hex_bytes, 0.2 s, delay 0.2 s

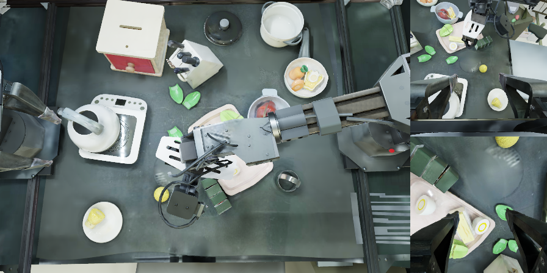R -24 600 62, -13 99 -5, -95 -11 30, 58. L -232 386 73, 67 73 -14, 0 -19 -98, 59. Camera 708, 1 98 20, 100 -1 0

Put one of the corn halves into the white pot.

8BD85D8557F58077FF000800800800800800800000
